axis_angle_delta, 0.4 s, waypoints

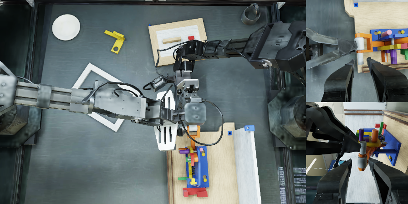R -26 -105 111, -100 -1 3, -3 2 -100, 26. L -43 -75 123, -9 -53 -84, -99 -3 13, 20. Camera -122 3 857, 20 0 -98, 1 -100 0

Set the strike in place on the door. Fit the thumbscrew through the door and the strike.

right position: 3.6 0.0 -0.3; rotation: -0.96 0.21 -0.20 1.3; gripper: 2.6
left position: 0.4 2.3 2.7; rotation: 0.99 -0.11 0.05 0.2; gripper: 1.8
